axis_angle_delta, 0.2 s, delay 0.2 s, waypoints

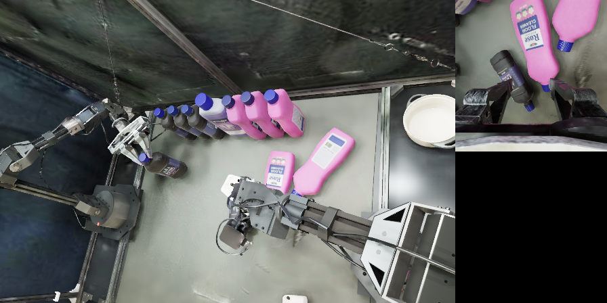R 86 -167 140, 10 36 -93, -35 -86 -37, 54. L 160 202 200, -67 -65 -37, -71 71 4, 26. Camera 0 -500 823, 24 54 -81, 16 -84 -51

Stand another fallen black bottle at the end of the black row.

right position: -1.2 0.6 -1.4; rotation: -0.67 -0.68 0.31 5.1; gripper: 5.4
left position: 2.2 1.6 0.9; rotation: -0.27 -0.06 0.96 7.4; gripper: 0.0
